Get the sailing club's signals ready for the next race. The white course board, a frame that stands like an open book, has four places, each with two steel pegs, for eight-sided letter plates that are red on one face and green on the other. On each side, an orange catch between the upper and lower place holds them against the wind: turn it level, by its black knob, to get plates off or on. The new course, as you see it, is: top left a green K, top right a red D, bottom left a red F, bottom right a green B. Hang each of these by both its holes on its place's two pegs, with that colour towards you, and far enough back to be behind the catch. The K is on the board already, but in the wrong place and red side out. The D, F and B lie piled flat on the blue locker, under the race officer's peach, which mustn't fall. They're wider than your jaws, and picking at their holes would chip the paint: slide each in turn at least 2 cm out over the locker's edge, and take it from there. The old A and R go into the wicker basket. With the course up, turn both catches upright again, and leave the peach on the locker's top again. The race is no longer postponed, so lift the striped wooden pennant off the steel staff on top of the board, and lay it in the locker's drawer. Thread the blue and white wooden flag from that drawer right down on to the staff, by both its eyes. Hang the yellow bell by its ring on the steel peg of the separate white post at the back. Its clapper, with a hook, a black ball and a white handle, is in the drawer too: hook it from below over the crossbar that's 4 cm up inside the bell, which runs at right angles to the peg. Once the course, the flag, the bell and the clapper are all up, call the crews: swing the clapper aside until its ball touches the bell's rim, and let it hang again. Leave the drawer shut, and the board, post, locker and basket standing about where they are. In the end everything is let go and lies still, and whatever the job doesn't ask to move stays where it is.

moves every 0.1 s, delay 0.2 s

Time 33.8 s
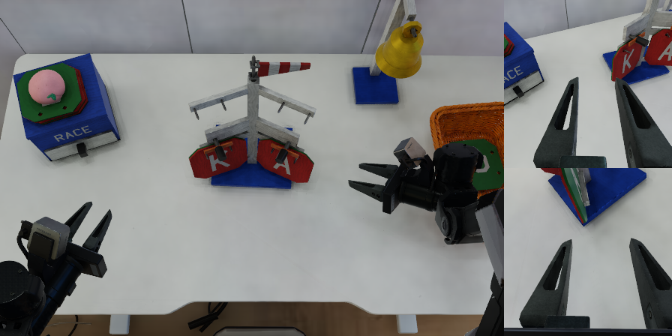C569 R553736337417538540552531579050 L446695308536526590593500463032

R465508509507495497500
R469512511502498499500
R469514511
R474513510
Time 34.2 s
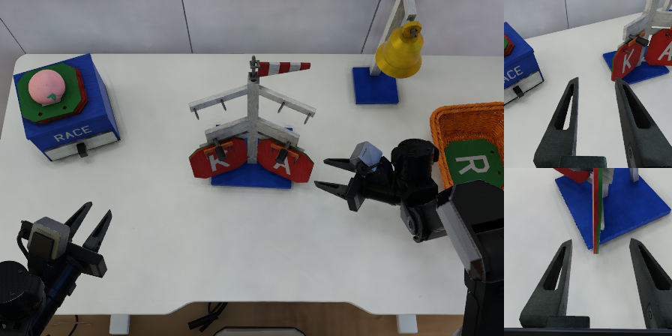C569 R538738340415537537544512589050 L446695308536526590593500463032

R478511508
R488506504
R495503501
hold
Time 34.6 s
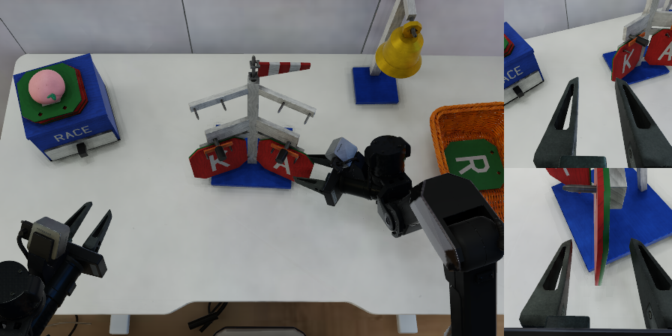C569 R529743344415537537544512589050 L446695308536526590593500463032

hold
hold
R500501500500500500460
R500501500500500500460
R500501500500500500464
